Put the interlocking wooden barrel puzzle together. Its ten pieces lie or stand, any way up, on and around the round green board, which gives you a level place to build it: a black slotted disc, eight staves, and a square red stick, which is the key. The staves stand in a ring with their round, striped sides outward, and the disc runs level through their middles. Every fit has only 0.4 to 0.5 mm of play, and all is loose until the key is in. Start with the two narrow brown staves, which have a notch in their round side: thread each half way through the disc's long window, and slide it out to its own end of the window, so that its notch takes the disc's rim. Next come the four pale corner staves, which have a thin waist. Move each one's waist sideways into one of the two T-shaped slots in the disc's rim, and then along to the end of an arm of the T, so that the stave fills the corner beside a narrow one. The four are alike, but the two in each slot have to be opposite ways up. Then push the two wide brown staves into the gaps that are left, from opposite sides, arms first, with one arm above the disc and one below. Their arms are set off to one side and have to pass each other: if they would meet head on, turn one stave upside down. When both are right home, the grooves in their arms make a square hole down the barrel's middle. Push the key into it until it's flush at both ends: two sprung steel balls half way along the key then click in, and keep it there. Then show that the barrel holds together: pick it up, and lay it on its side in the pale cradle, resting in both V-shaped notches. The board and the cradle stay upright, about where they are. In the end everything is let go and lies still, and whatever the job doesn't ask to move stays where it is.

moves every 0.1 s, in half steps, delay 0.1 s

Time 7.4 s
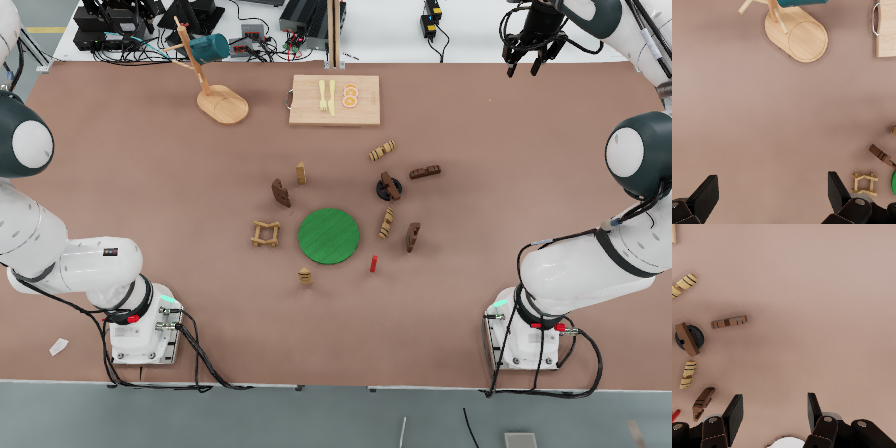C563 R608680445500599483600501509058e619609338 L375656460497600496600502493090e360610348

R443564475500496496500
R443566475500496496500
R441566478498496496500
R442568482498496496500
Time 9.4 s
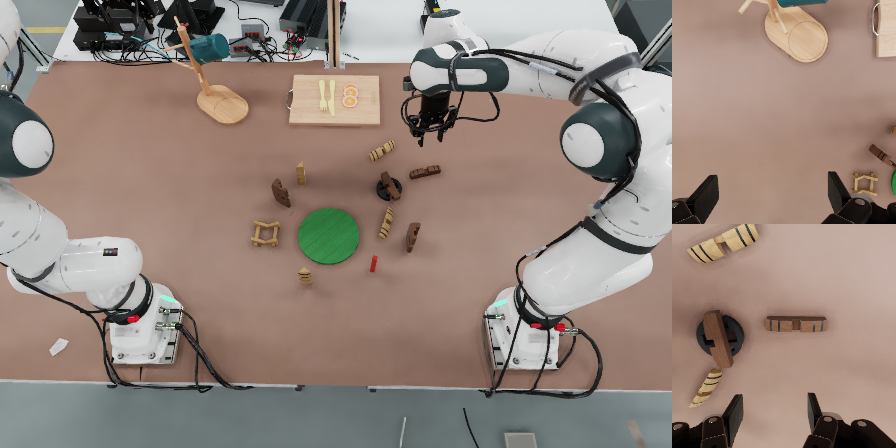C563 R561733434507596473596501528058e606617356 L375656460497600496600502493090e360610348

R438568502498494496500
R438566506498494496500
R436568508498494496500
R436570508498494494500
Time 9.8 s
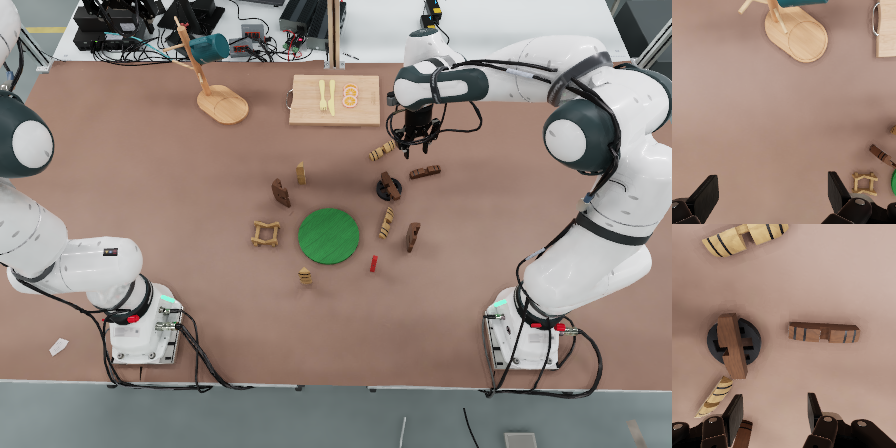C563 R553743432508595471595501531058e603621362 L375656460497600496600502493090e360610348

R438568508498494494500
R440564510498496496500
R446556509
R456546513500498496500
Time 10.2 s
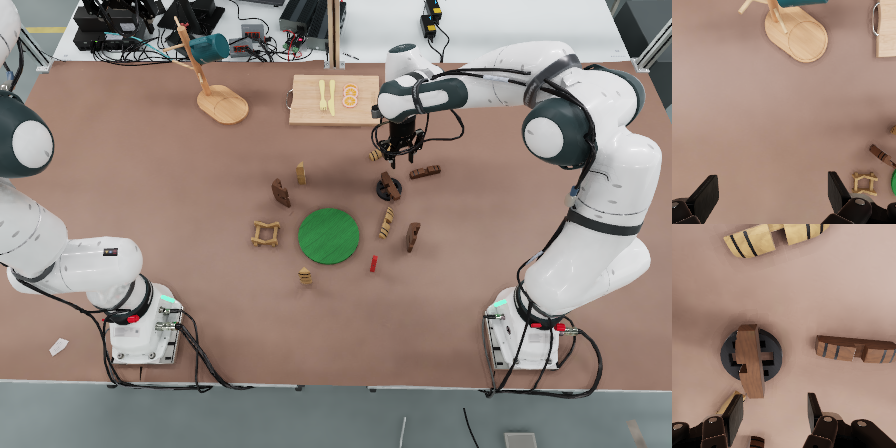C563 R544753430510594468594501534058e598627368 L375656460497600496600502493090e360610348

R464536513
R470526513502498496500
R476518513
R480514511
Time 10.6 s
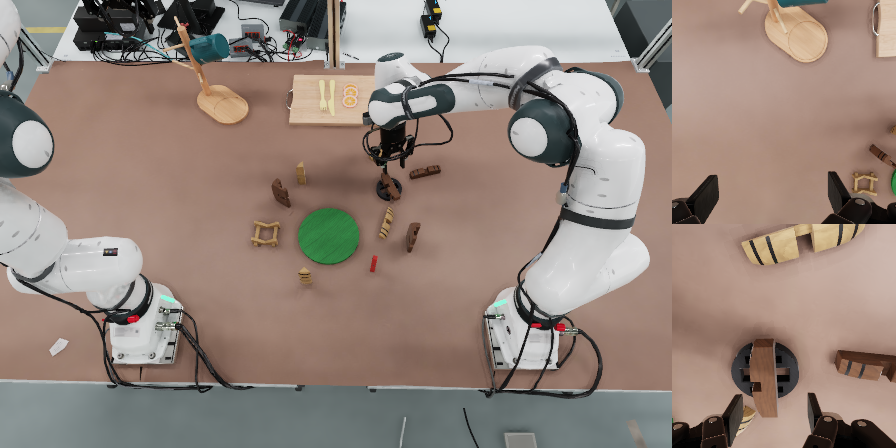C563 R539759430511594467593502536058e594631372 L375656460497600496600502493090e360610348

R482512510502498498500
R484514510
R484514510
R484516510
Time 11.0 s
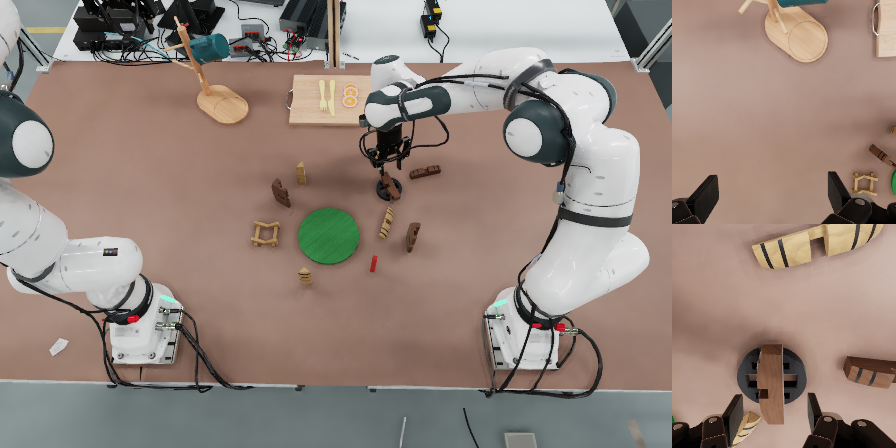C563 R537761430511594467593502537058e593633374 L375656460497600496600502493090e360610348

R486512510
R488508510
R492504510
R494500510
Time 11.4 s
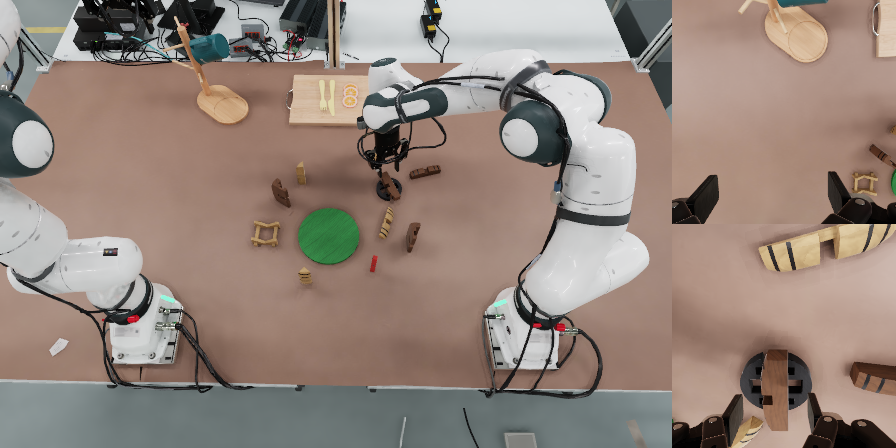C563 R536763430511594467593502537058e592634374 L375656460497600496600502493090e360610348

R496500508
R496500506
hold
hold
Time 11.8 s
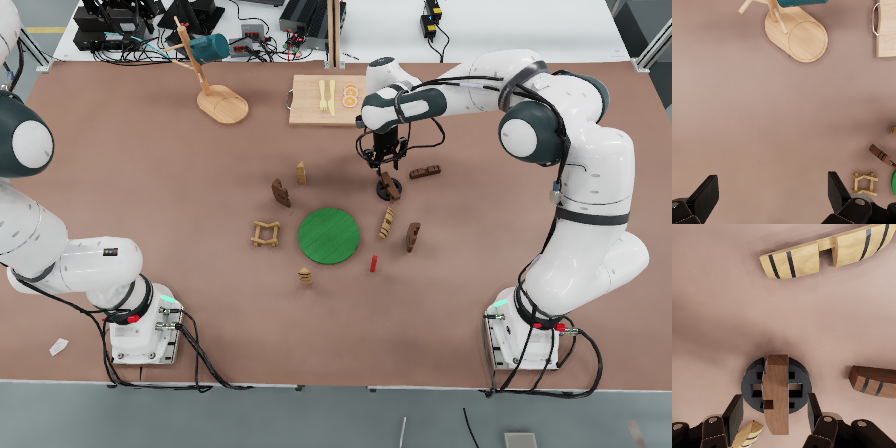C563 R535763431512594468593501537058e592635375 L375656460497600496600502493090e360610348

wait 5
R502502496
R502508496
R504518492
R504526488
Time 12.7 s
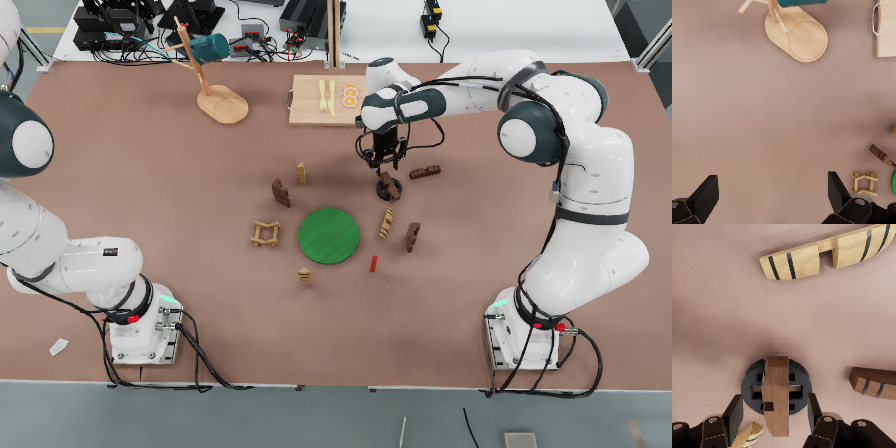C563 R535763431512594468593500537058e592635375 L375656460497600496600502493090e360610348

R504528488
R504528488
R506524488
R506522486
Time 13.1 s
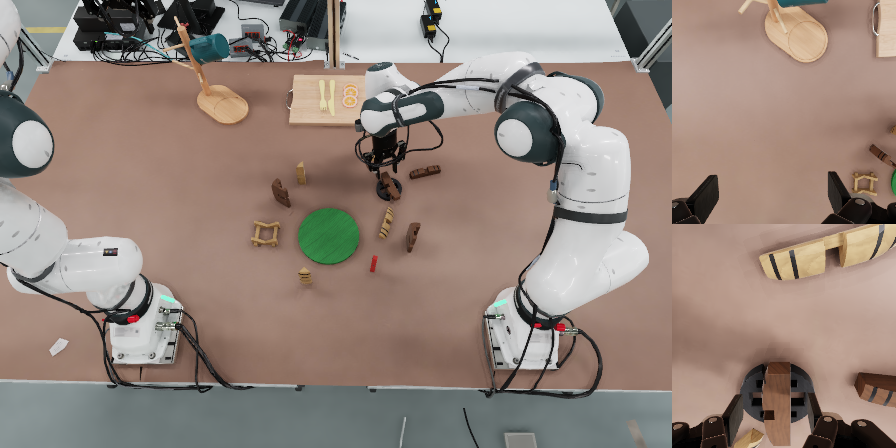C563 R534767430512594467593501537058e591637376 L375656460497600496600502493090e360610348

R508520486
R508514488
R508514488
R508514488
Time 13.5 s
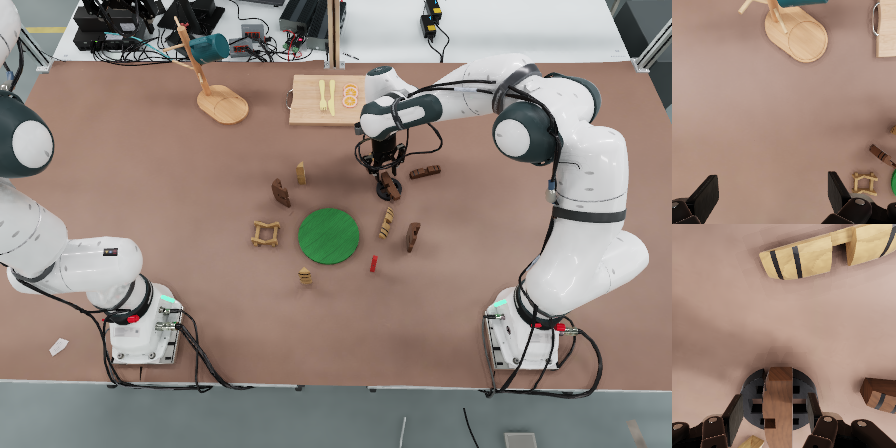C563 R534769430512594467593501537058e591638377 L375656460497600496600502493090e360610348

R508512488
R510510490
R510506490
R510504492
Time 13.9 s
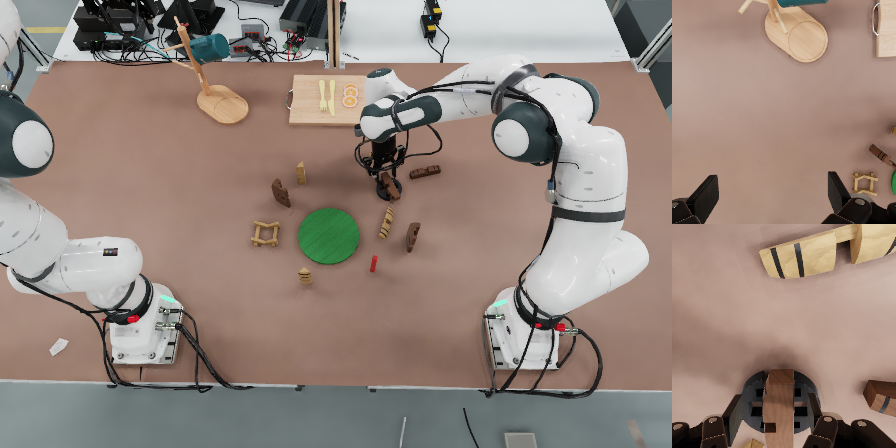C563 R534771429512594467593501537058e591638377 L375656460497600496600502493090e360610348

R508502492
R508502492
R510500492
R508498494
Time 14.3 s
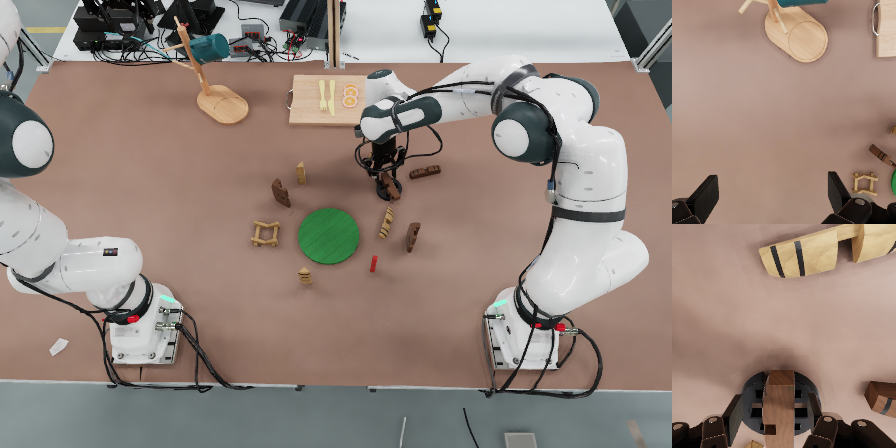C563 R534771429512594468593501537058e591638377 L375656460497600496600502493090e360610348

R508494496
R506492498
R506490500
R504492500
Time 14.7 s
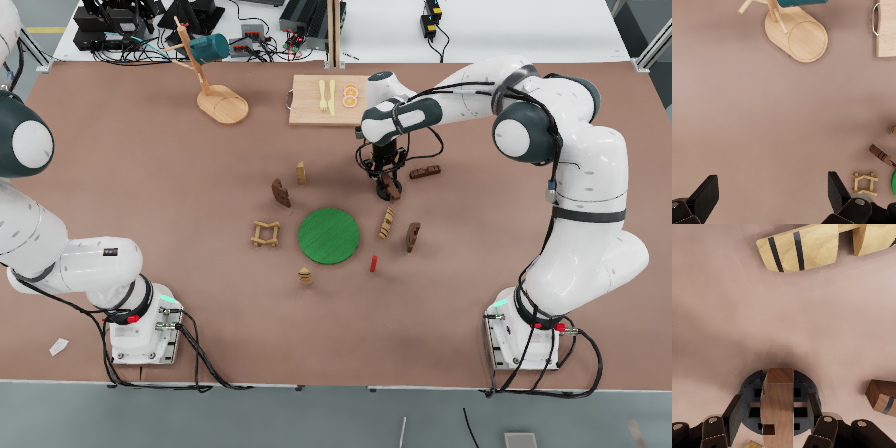C563 R535771428512594468593501537058e591637376 L375656460497600496600502493090e360610348

R502496500
hold
hold
R498504500
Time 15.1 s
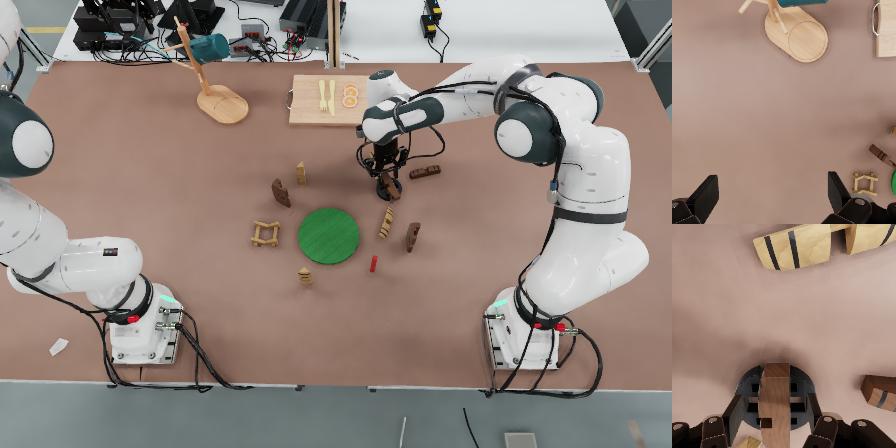C563 R536771428512594468593500537058e591637376 L375656460497600496600502493090e360610348

R498504500
R498502502
R498502502
R496502502
R496502502
R496502502
R496504502500502500500
R496506502
R496506502
R496508502
R496508500
R496508500
R496506500
R496506502
R496504502500500500460
R496502502500500500460
R496502502500500500460
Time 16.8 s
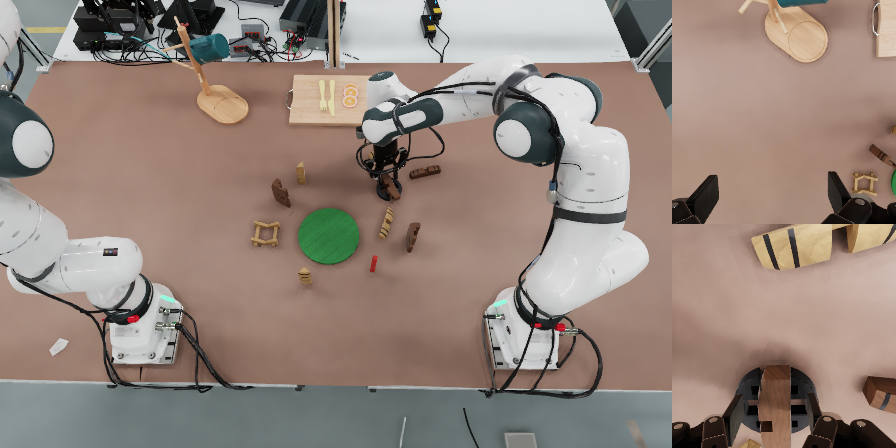C563 R536772428512594468593500536049e591637376 L375656460497600496600502493090e360610348

R498500502500500500460
R498500504500500500471
R498500504500500500471
R498500504500500500471
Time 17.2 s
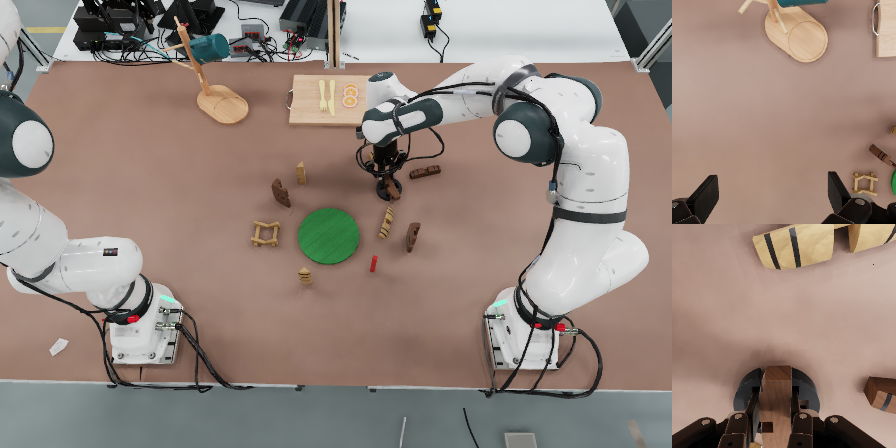C563 R535772428512594468593500536029e591637376 L375656460497600496600502493090e360610348

hold
hold
hold
hold
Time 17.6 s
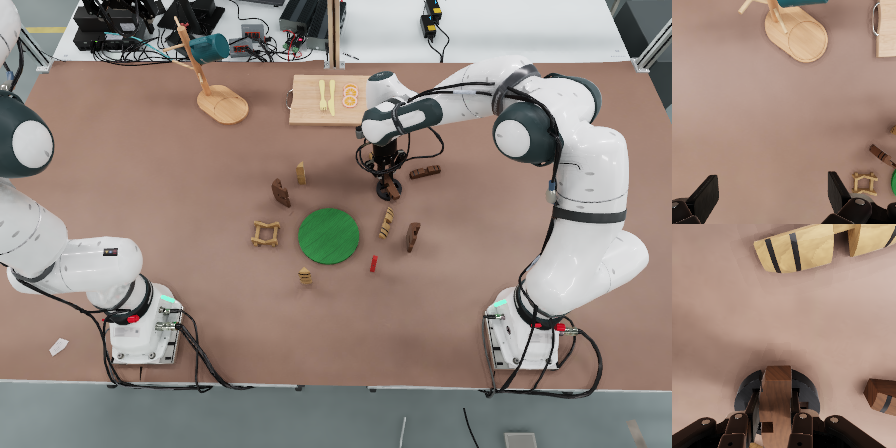C563 R535772429512594469593500536029e591637376 L375656460497600496600502493090e360610348

R500492498
R500484498
R496464496502500498490
R494444492506502498490
R479424481518504498490
R469408471528504497490
R459404463540506497490
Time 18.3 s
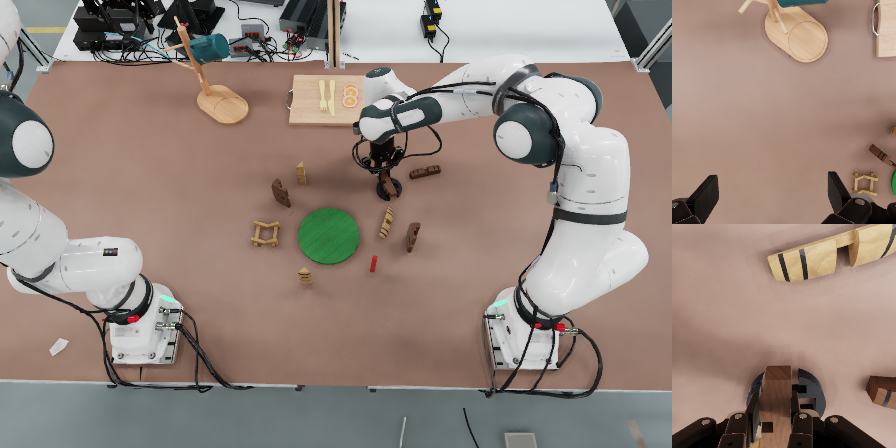C563 R530766430511596474594498534029e590634372 L375656460497600496600502493090e360610348

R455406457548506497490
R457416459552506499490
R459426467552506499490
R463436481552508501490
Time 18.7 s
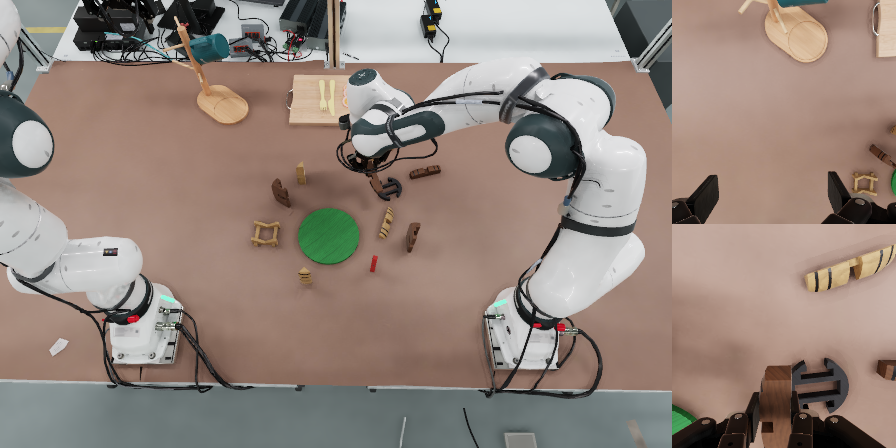C563 R518754427512599498595489529021e588626362 L375656460497600496600502493090e360610348

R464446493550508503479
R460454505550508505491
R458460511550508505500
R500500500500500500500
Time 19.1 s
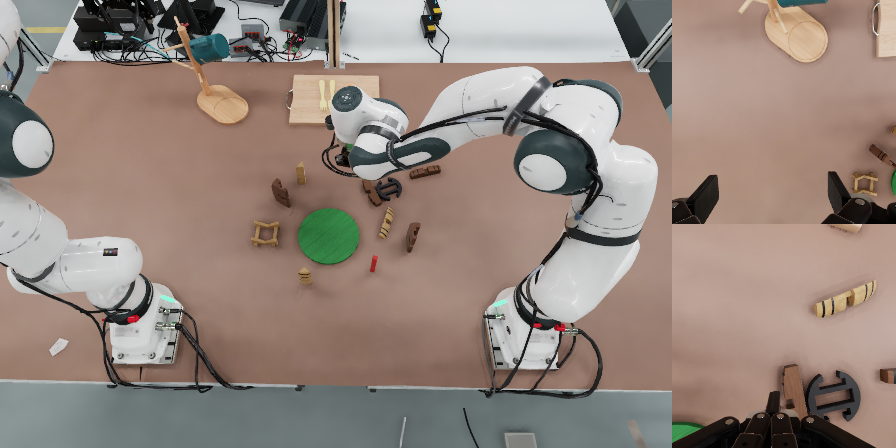C563 R510747428511597521596484521000e587623355 L375656460497600496600502493090e360610348

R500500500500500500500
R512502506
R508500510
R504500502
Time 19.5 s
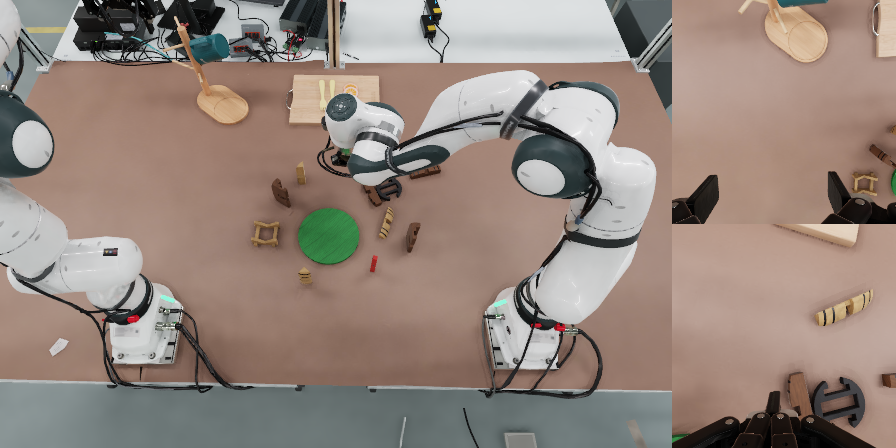C563 R508747428512596525597483519000e586623354 L375656460497600496600502493090e360610348

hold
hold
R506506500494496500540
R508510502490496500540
